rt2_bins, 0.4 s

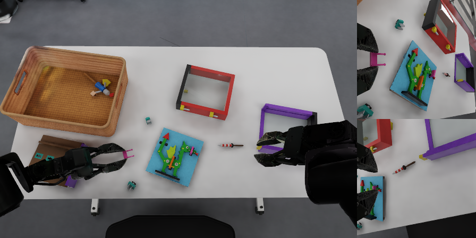R 355 -243 158, 16 45 -88, -94 33 1, 31. L 357 162 54, 36 -74 -57, -93 -31 -18, 25. Camera 146 -6 872, 39 -1 -92, 2 -100 2

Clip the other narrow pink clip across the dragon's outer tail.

0 128 128 128 128 128 128 172 132 117 135 163 106 86 255
